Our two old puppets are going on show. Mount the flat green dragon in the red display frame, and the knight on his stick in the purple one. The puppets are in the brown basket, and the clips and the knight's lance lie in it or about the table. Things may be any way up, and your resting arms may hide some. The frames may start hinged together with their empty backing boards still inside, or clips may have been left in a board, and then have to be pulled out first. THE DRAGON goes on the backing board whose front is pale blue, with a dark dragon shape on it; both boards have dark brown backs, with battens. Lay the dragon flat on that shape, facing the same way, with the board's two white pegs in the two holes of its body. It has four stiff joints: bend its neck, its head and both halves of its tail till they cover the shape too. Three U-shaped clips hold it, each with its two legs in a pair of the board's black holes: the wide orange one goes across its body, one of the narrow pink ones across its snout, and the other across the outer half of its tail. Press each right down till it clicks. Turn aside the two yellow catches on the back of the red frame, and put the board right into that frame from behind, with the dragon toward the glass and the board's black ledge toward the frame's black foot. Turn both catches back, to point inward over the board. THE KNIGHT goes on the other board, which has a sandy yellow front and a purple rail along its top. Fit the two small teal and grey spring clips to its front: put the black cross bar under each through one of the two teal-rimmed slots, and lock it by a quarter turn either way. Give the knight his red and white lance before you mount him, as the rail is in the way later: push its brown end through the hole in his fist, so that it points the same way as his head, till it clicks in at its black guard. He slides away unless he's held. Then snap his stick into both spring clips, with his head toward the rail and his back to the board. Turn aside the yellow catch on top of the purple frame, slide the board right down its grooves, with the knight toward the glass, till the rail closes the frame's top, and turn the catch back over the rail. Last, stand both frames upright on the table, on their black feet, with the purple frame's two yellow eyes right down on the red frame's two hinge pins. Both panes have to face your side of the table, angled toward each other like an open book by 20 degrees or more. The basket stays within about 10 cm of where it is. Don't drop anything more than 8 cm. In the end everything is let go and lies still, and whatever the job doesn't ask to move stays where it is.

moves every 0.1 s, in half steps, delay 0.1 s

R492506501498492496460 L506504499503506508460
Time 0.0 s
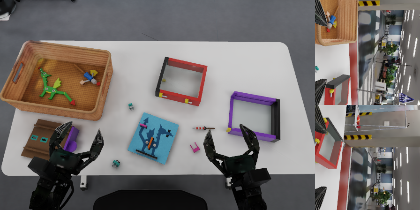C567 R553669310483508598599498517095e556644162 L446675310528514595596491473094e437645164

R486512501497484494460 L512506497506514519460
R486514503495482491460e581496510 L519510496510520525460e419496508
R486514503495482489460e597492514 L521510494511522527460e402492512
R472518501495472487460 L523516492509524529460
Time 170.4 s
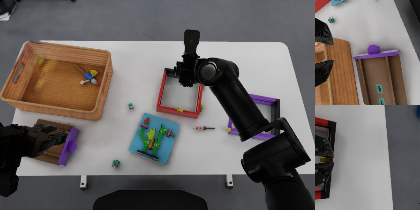C567 R530703374509585551599497488008e565631272 L424681301517587546406500534031e364586216

hold
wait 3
R498500498500500500519
R498500498500500500519
R500500500500500500516
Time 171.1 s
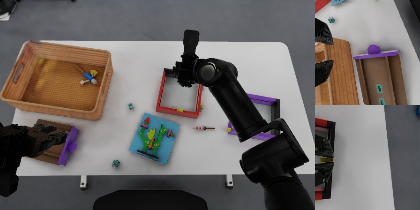C567 R529704373508586551599498487014e564632272 L424681301517587546406500534031e364586216

R504496504500500500507
R502496504
R502496504
hold
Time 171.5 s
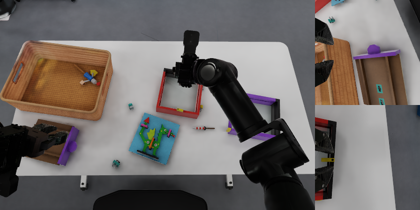C567 R529704373508586551599498487025e564632271 L424681301517587546406500534031e364586216

hold
R499478490
R496458478
R498462480500498502500
R502478482497496506500
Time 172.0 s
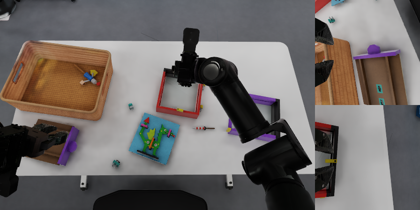C567 R528698371508586551599498488025e566633271 L424681301517587546406500534031e364586216

R507492489
R508500497
R504504496
R502504496
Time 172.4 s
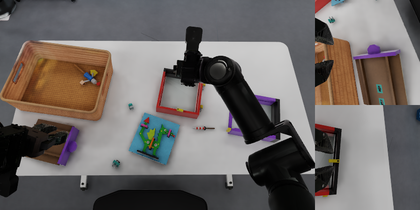C567 R528696369505586550599500489025e568633270 L424681301517587546406500534031e364586216

R502504496
R502504498
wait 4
R501512506498502500500
R503520512498504500500
R500520516
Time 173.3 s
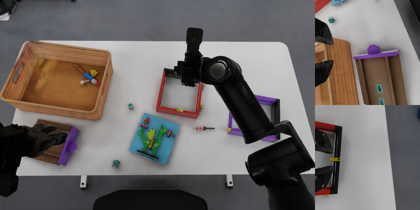C567 R529698369506587549599500488025e568633270 L424681301517587546406500534031e364586216

R497516514502504500500
R499512510
R495510508
R499512508e499486510
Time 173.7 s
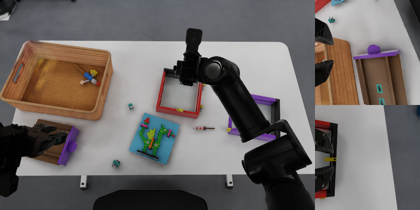C567 R529702372507587549599500486025e566632271 L424681301517587546406500534031e364586216

R497510510e499484512
R503510508
R503506506500500498475
R502500504500500498475
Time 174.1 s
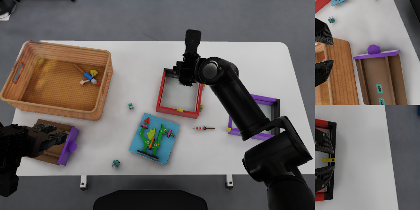C567 R529704373507587549599500486022e565630272 L424681301517587546406500534031e364586216

R496496504500500500483
R496496504500500500493
R496496502500500500493
R496498502502500500493
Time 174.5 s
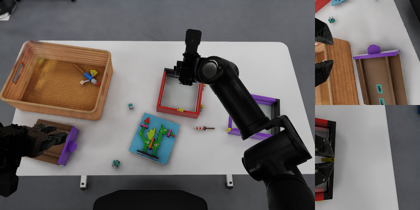C567 R529704373507587549599500485008e565630273 L424681301517587546406500534031e364586216

R496498502
hold
hold
hold
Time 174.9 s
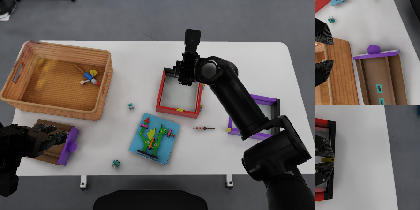C567 R529704373507587549599500486008e565630273 L424681301517587546406500534031e364586216

hold
R500500500500488500493
R500500500500476500493
R508498501500468498493
R510498503500466498493
R510498503500464498493
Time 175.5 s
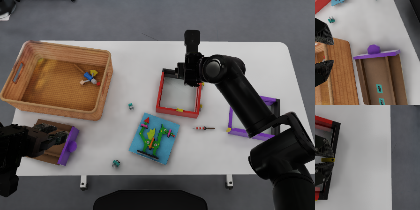C567 R528704373497587550600501504008e569627274 L424681301517587546406500534031e364586216

R510498503500464498493
R510498501500466498493
R510498501500466498493
R510498501500464498493
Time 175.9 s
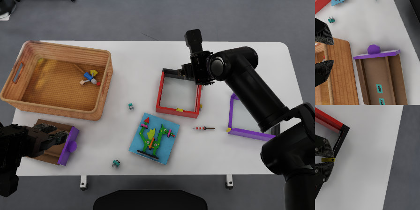C567 R528704373484587547595501530008e573622276 L424681301517587546406500534031e364586216

R510498503500464498493
R510498503500466498493
R510498503500466498493
R510498503500466498493
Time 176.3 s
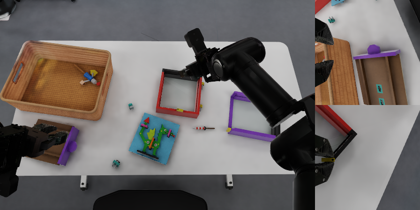C567 R528704373472587541584501554008e575617278 L424681301517587546406500534031e364586216

R510498503500466498493
R510498503500470498493
R510498505502476498493
R506498505502486500493
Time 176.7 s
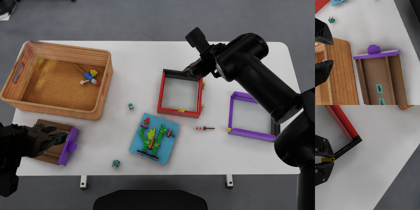C567 R529704373464587534569500572008e575613279 L424681301517587546406500534031e364586216

R502498502
hold
hold
hold
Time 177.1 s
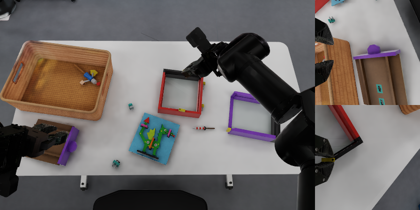C567 R529704373462587533566500575008e575613279 L424681301517587546406500534031e364586216

hold
R502498502500500500519
R502498502500500500519
R500498502500500500516
R500502498498500500507
hold
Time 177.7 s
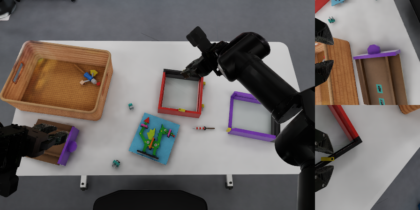C567 R529704374462587533566500575025e575613279 L424681301517587546406500534031e364586216

hold
hold
hold
R507484493
R514466485
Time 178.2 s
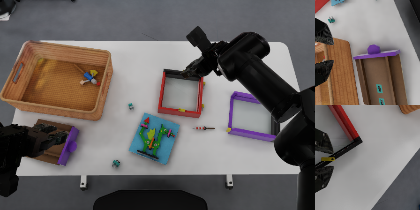C567 R529704373462587532566501575026e576612279 L424681301517587546406500534031e364586216

R515454489502502500500
R509456491502504498500
R499474494
R498488500
